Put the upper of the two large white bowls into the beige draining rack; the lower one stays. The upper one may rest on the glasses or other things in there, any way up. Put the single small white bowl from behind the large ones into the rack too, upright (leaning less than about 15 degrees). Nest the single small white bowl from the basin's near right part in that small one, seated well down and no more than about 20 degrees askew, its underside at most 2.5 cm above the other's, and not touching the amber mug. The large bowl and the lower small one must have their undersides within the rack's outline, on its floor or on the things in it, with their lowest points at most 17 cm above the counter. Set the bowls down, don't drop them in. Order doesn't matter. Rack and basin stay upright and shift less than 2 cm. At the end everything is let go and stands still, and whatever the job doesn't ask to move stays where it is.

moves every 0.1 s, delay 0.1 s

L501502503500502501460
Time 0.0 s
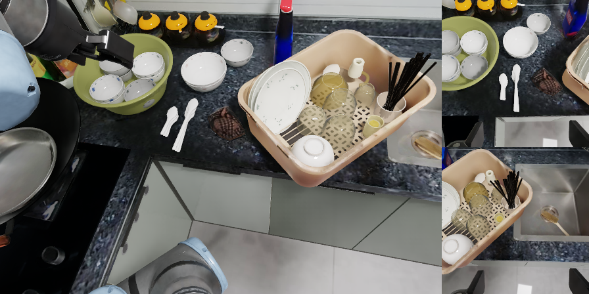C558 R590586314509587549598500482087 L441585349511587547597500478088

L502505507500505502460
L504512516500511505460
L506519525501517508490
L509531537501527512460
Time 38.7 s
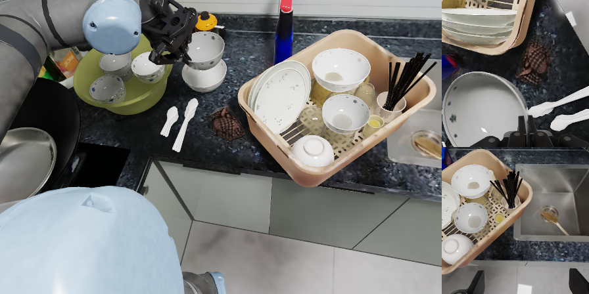C558 R590586314509587549598500482087 L471622385521595522439530427005

L609498460501490499495
L609501459501489499495
L609506459501489499495
L609509459501489498495
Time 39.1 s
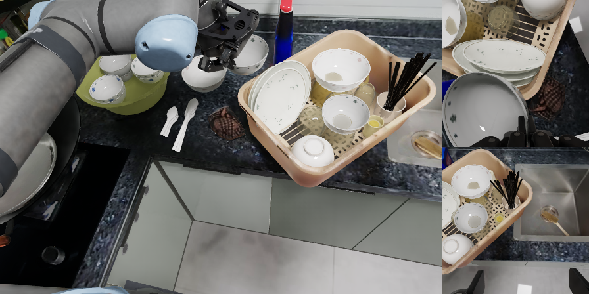C558 R590586314509587549598500482087 L500621375519595525446532422005

L608515460501490498495
L608520460501491499495
L606526461501493499495
L605531462501495499495
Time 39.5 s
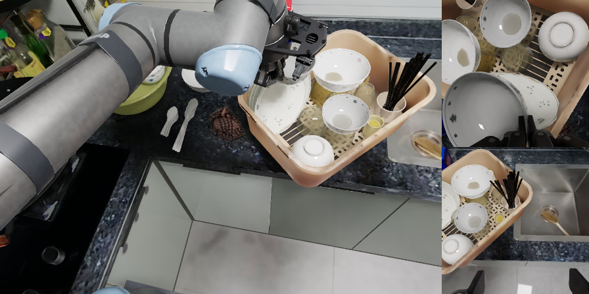C558 R590586314509587549598500482087 L523624367518595527452533418005

L594535465500496500495
L584537469
L564532476
L548526482
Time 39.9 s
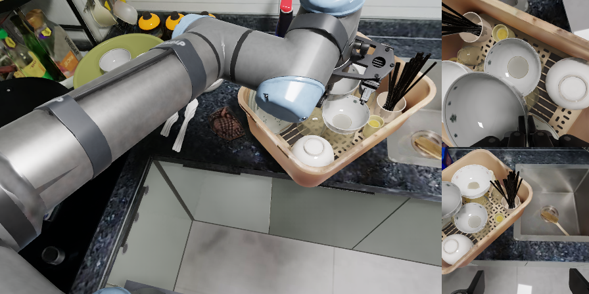C558 R590586314509587549598500482087 L546633358518594528455533417005

L531518488
L519511493
L510507496
L505504498
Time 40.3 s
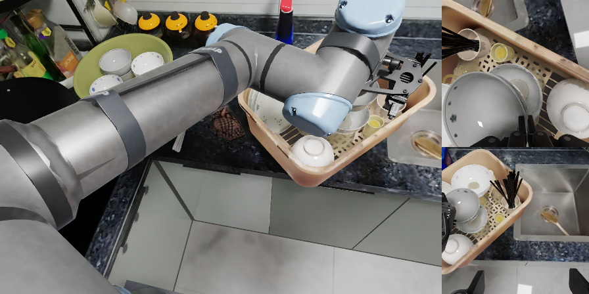C558 R590586314509587549598500482087 L552636356517595528455533417005

L503503499
L501502499
hold
hold
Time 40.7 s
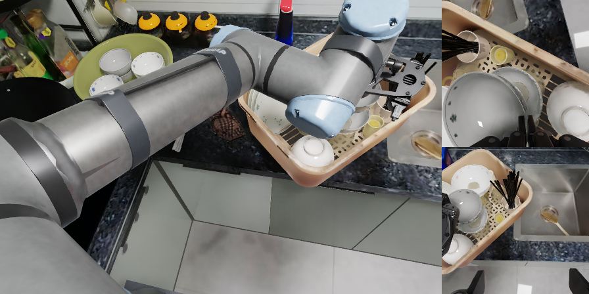C558 R590586314509587549598500482087 L552637356517595528455533417005

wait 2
L499506500500501499495
L499512500
L499525500
L499537501501501498495
L499542501
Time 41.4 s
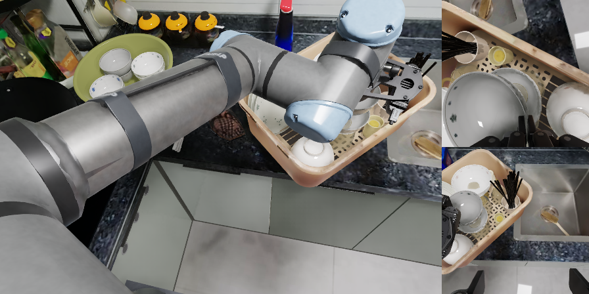C558 R590586314509587549598500482087 L552641356518594528455533417005

L499543501
L499537500
L499530500
L499522500
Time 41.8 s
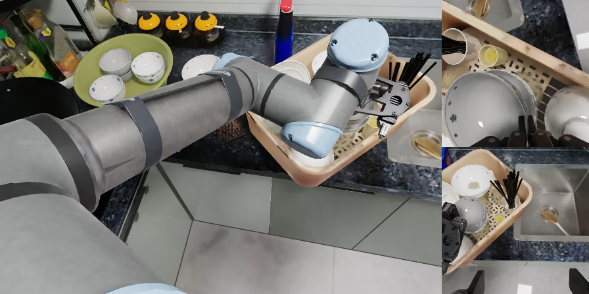C558 R590586314509587549598500482087 L552651356519594528455534418005

L500515500
L500510501
L500506501
L500504500499500500519
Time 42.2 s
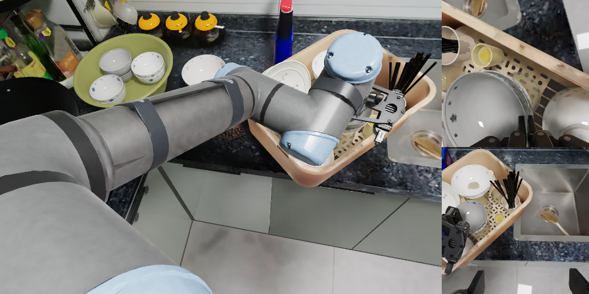C558 R590586314509587549598500482087 L552654356519594528455534418005

L500503500499500500519
L499502500500500500519
L499501500500500500519
L499501500500500501508
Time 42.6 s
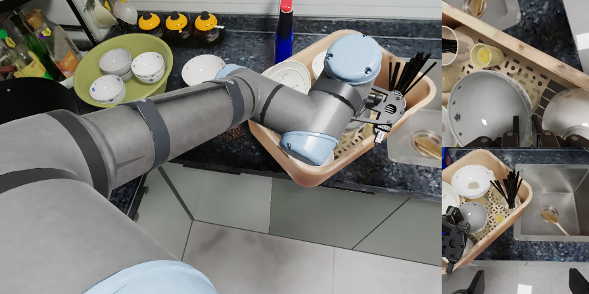C558 R590586314509587549598500482087 L552655356520594528455534417024

hold
hold
hold
hold
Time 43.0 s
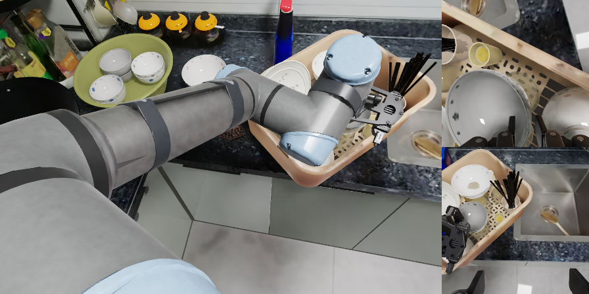C558 R590586314509587549598500482087 L552655356519594528455534417024

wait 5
L500495500
L499491499
L498478497
L497467495
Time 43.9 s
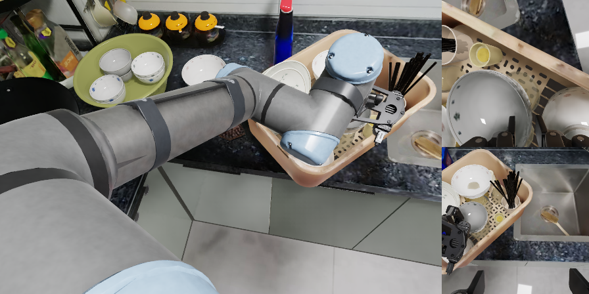C558 R590586314509587549598500482087 L552654356519594528455533417024

L495452492500500499540
L494441489500500499540
L493437487500500499540
L492437486500500500540
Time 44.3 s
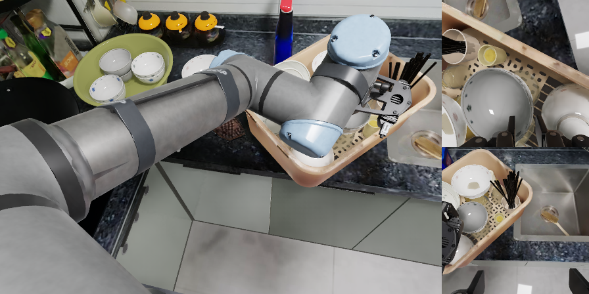C558 R590586314509587549598500482087 L551640353519594528455534417047

L493448488500500500540
L495459490500500500534
L496473494500500500524
L498483496500500500524
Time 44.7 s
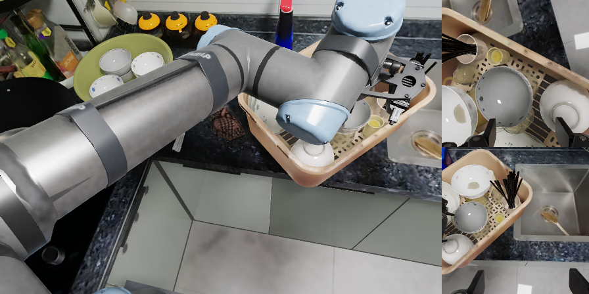C558 R590586314509587549598500482087 L550630351519594528455534417077

L499490498500500500511
L499495499
L500497500
L500498500
